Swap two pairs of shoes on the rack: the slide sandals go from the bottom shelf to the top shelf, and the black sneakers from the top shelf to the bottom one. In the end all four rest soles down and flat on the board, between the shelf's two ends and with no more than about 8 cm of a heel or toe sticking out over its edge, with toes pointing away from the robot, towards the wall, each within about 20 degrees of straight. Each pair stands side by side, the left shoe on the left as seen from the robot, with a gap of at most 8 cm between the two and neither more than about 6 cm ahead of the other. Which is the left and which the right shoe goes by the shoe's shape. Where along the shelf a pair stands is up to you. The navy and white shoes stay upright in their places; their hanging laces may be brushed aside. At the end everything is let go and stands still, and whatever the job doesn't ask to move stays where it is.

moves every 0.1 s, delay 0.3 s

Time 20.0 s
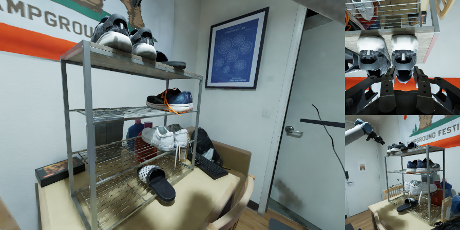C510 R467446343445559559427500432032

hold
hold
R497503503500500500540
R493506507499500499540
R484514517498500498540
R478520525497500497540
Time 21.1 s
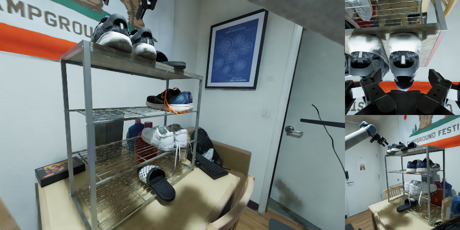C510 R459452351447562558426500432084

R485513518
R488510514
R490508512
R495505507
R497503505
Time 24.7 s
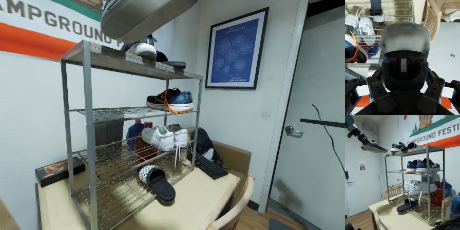C510 R496453309450573546433500426070

R508575507498500498490
R506576509498500498490
R506575509498500498490
R506575509498499498490
R506575510498500498490
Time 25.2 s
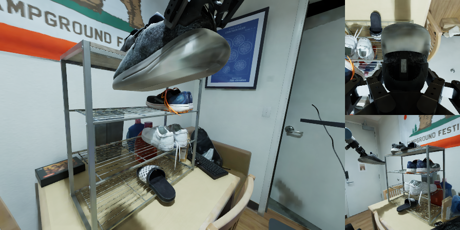C510 R503486306453578542434500425070

R505576510498499498490
R505575510498500498490
R505576509498499498490
R505576509498500498490
R504575510498499498490
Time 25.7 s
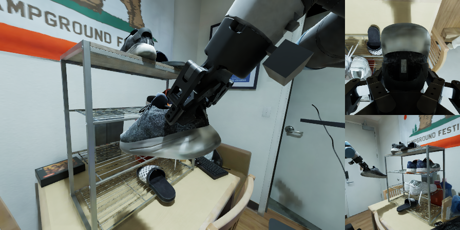C510 R505522310456581538435500424070

R503574510498500498490
R500567511
R497560510
R493546511
R491537510
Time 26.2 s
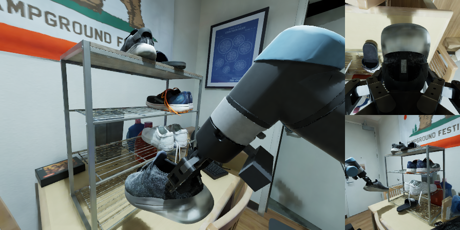C510 R507554314458584535436500423070

R492522508
R495515506
R497504504
R498501503
R499498501
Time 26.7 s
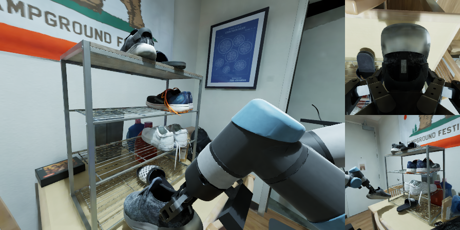C510 R504576318459584535435500424070

R499497501
R499497501
R499497501
R500498501
R500498501
R500498501
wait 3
R495504504501500502490
R491509508502500502490
R480523518504500505490
R472534525505501506490
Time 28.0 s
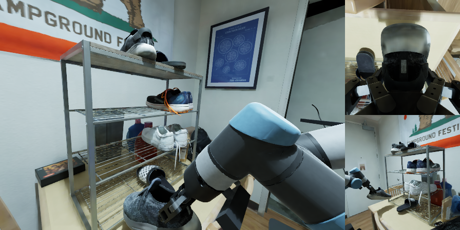C510 R503577319459584535435500424070

R462544533506501507490
R459545536507501507490
R457541538507500507490
R457536538506500507490
R456529537505500507490
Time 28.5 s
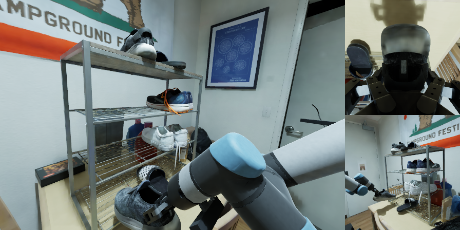C510 R492589329452577541435500424070

R457526537505501506490
R460520535505501505490
R462516533504500504490
R464512531503500503490
R465510530503500503490
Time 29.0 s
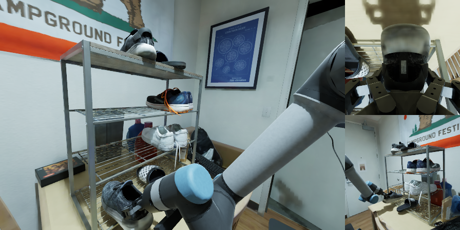C510 R472602346444567549434500425070

R470511525502500502490
R476513521502500502490
R485513513
R491513508
R497509503
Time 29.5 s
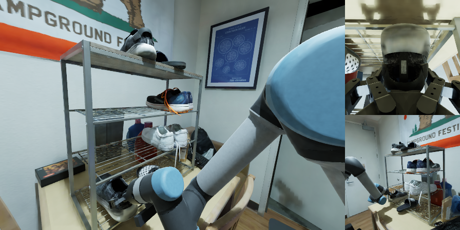C510 R457607360441561552434500425070

R499505501
hold
hold
hold
hold
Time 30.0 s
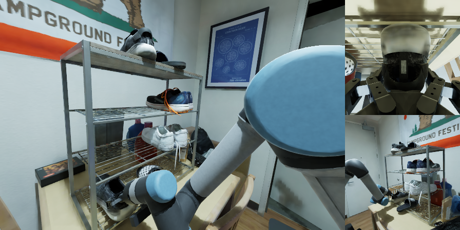C510 R453610363440561553434500425070

hold
hold
hold
R501501500500500500515
R501501500500500500515
R501501500500500500515
R500501500500500500512
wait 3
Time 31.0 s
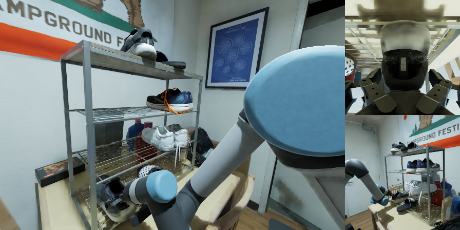C510 R454610363440560553434500425085

hold
R504497496
R509494492
R520485482499500499500
R527478475
R537472472498501499500
R541470474
